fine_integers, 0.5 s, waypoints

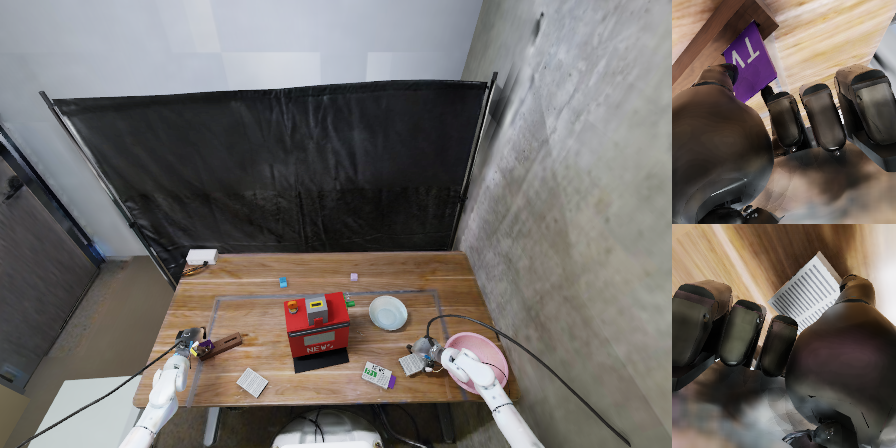R 421 -380 45, -5 -2 -100, -95 -31 5, 64, tips -3 -121 247, -4 -201 248, 13 -140 144, 30 -147 140, 45 -146 122. L 520 471 87, 23 -4 -97, 87 46 19, 29, tips -40 139 238, -40 177 238, -17 145 148, 0 151 137, 18 158 128. Camera -85 -9 1340, 71 -4 -71, -5 -100 1
42056,-37956,4511,25050,-18220,-374,6421,-326,-12123,24705,-394,-20083,24777,1282,-13966,14408,2956,-14699,13960,4511,-14606,12229,52045,47101,8673,15256,24900,1281,2878,-3971,13929,23812,-4015,17733,23812,-1665,14478,14839,-13,15120,13746,1816,15806,12783

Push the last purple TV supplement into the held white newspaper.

42392,-37801,6739,25154,-18224,-279,2076,-339,-12089,24708,-373,-20026,24776,1282,-13965,14408,2955,-14700,13959,4511,-14606,12229,52051,47123,8693,15247,24907,1260,2784,-3971,13928,23812,-4016,17734,23812,-1665,14477,14840,-11,15116,13749,1814,15808,12781
